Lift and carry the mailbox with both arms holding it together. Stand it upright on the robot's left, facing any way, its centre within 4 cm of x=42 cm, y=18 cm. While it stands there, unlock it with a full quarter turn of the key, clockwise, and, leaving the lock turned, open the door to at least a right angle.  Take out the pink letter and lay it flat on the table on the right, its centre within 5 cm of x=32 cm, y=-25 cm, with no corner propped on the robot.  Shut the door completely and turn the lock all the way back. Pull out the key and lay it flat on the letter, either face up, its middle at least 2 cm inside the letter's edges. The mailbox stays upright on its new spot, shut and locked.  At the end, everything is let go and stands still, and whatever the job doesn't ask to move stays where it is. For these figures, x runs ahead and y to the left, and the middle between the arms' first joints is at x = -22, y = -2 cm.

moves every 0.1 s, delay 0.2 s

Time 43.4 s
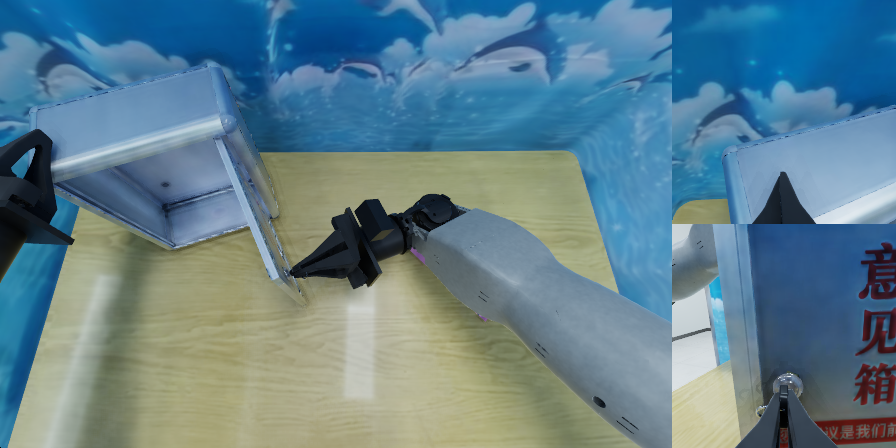C570 R482604267410483461459505591004e585565207 L426564294505515599600500495000e433592138

L501520497495500500500
L501519498495500500500
L501519497495500500500
L501520497495500500500
L501519498495500500500
L501519498495500500500
L501520497495500500500
L501519497495500500500
R498500498500502500496 L501519497495500500500
R496500497500504500496 L501520497495500500500
R489499494500510500496 L501520498495500500500
R484498493500515501496 L501519498495500500500
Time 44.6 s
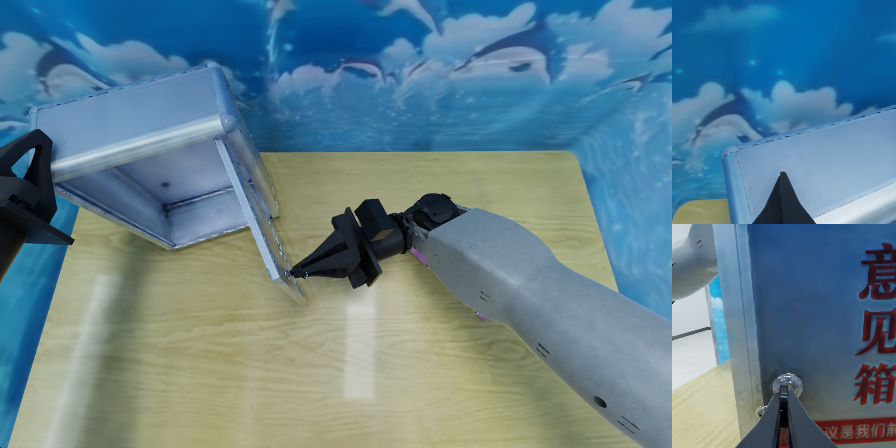C570 R482604267409484462460505592005e587565206 L426564294505515599600500495000e433592138

R478498491500519501496 L501519497495500500500
R476499490500521501496 L501519497495500500500
R472500491499524501496 L501520497495500500500
R470500493499525501496 L501520497495500500500
